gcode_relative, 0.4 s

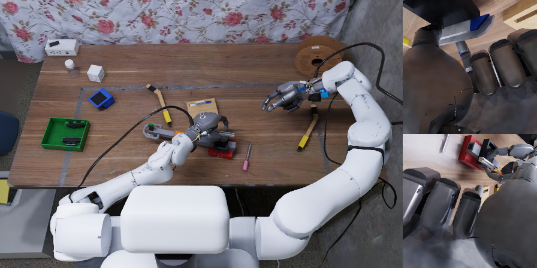R 532 -275 209, -63 66 -40, -60 -8 80, 57, tips -61 -129 237, -58 -197 237, -23 -145 131, -4 -146 130, 13 -153 123. L 500 -128 92, 2 -50 -87, 100 -3 4, 26, tips -59 154 217, -60 189 216, -29 158 121, -10 158 117, 5 162 110. Camera -166 -42 1252, 50 1 -87, 1 -100 0

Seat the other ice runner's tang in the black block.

T1 G91 G1 X25.9 Y38.9 Z-22.4 A-4.2 B-9.7 C2.4 S59.6
T2 G91 G1 X-0.7 Y15.6 Z21.2 A0.0 B0.0 C0.0 S29.5
